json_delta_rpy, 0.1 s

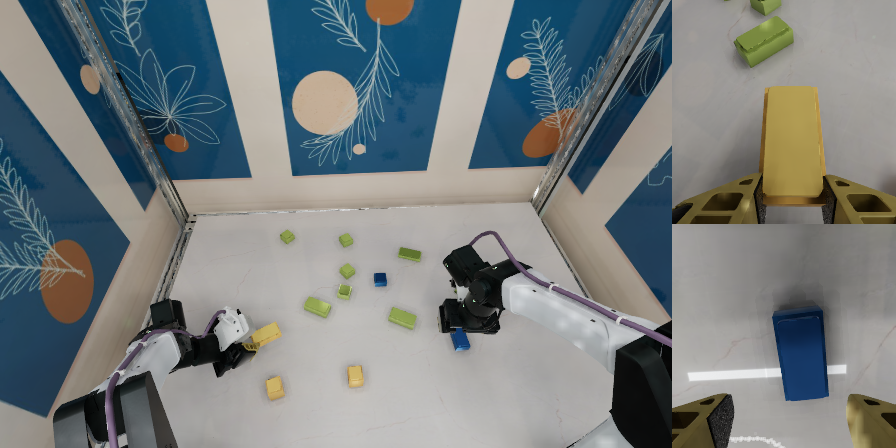R 298 -197 67, 13 -1 -99, -6 -100 0, 56. L 281 275 73, 41 -69 -60, -88 -46 -7, 28. Camera -56 76 814, 68 0 -74, -2 -100 -3

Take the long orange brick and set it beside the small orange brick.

{"right": {"position": {"x": -0.6, "y": -1.5, "z": -0.3}}, "left": {"position": {"x": 1.7, "y": 5.3, "z": -9.0}, "rotation": {"roll": 0.0, "pitch": -0.2, "yaw": -0.6}, "grip": 0.00}}
